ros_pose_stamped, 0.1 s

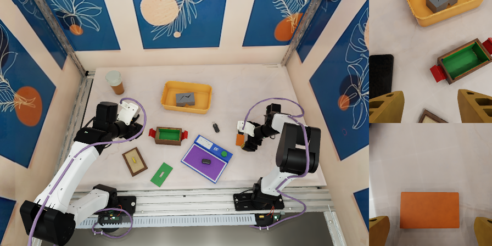R 282 -289 27, 17 47 -86, 97 -25 5, 77. L 274 192 200, 59 -38 -71, -53 -85 0, 51. Camera -172 -12 961, 51 0 -86, -2 -100 -2
right_pose: {position: {x: 0.2819, y: -0.2890, z: 0.0274}, orientation: {x: -0.760, y: -0.596, z: -0.221, w: 0.138}}
right_gripper: {position: 0.0774}
left_pose: {position: {x: 0.2737, y: 0.1918, z: 0.1996}, orientation: {x: 0.889, y: -0.257, z: 0.363, w: 0.106}}
left_gripper: {position: 0.0507}

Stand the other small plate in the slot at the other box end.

right_pose: {position: {x: 0.2824, y: -0.2882, z: 0.0237}, orientation: {x: -0.760, y: -0.597, z: -0.210, w: 0.147}}
right_gripper: {position: 0.0785}
left_pose: {position: {x: 0.2738, y: 0.1919, z: 0.1999}, orientation: {x: 0.889, y: -0.257, z: 0.363, w: 0.106}}
left_gripper: {position: 0.0509}
